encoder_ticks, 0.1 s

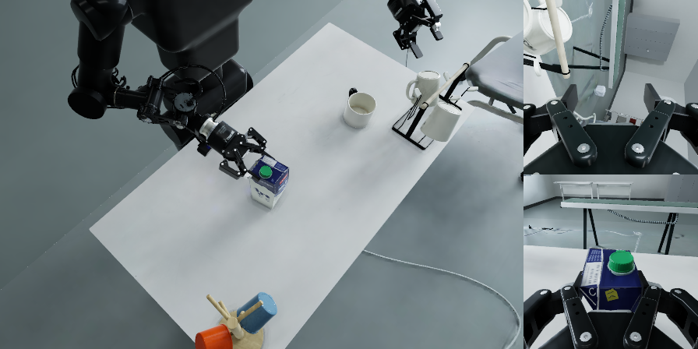R joints -13 -7 57 107 17 -6 27, 388 -176 144, 96 12 -25, 12 -99 0, 65. L joints -41 66 -31 -87 -1 -8 -5, 522 323 280, 88 -38 -27, 30 2 95, 76. Camera 680 -524 998, -30 35 -89, 75 66 0
1904,1971,2694,3266,2236,1976,2350,65,1586,2802,1699,1064,2031,1954,1995,76

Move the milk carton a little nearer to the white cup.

1905,1975,2690,3258,2229,1986,2351,87,1581,2832,1693,980,1985,1985,2038,76
